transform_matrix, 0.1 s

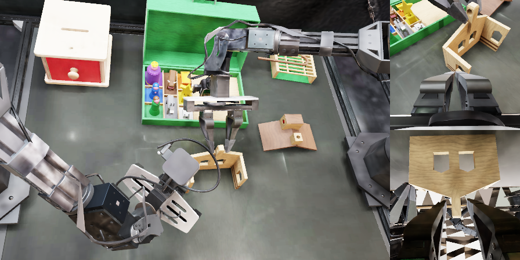R 22 -6 102, -77 -3 -64, 5 -100 -1, 27. L -34 76 66, 59 -54 -60, -67 -74 0, 0. Camera -260 191 700, 46 -21 -86, -10 -98 19
right matrix: 0.639 0.045 -0.768 0.022 0.035 -0.999 -0.030 -0.006 -0.768 -0.007 -0.640 0.102; gripper: 0.027
left matrix: 0.444 -0.674 0.590 -0.034 -0.408 -0.738 -0.537 0.076 0.798 -0.002 -0.603 0.066; gripper: 0.000

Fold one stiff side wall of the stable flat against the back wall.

right gripper: 0.023
left matrix: 0.444 -0.674 0.590 -0.034 -0.408 -0.738 -0.537 0.076 0.798 -0.003 -0.603 0.066
